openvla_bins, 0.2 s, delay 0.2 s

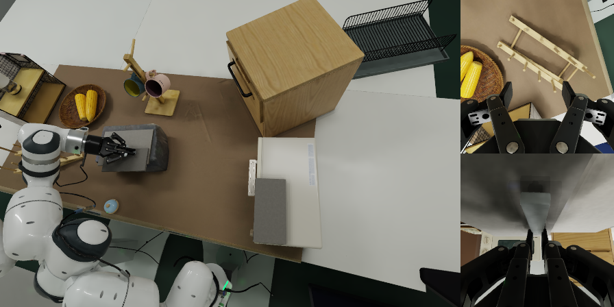R -412 -7 899, 87 19 47, 2 -94 34, 14. L -933 -81 840, 15 34 93, -63 76 -17, 70. Camera 921, -15 -34 -93

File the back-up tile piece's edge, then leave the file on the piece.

128 128 128 129 128 128 117 128 129 128 127 127 128 204
